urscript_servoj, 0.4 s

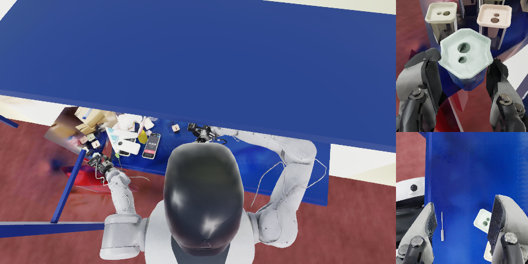R joints 8 -54 -17 -89 8 -26 36, 433 3 211, -2 72 -70, 95 -22 -24, 55. L joints 86 -82 -111 -68 75 18 8, 417 595 30, 69 68 -23, 69 -72 -5, 43. Camera 26 -4 1217, 41 -1 -91, -5 -100 -1
servoj([0.1483, -0.9345, -0.3029, -1.5460, 0.1313, -0.4615, 0.6311]) # right
rq_move(138) # right
servoj([1.4973, -1.4295, -1.9425, -1.1891, 1.3022, 0.3112, 0.1373]) # left
rq_move(163) # left

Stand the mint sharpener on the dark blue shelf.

rq_move(137) # right
servoj([1.4237, -1.3652, -1.9540, -1.0762, 1.2804, 0.2660, 0.1005]) # left
rq_move(177) # left
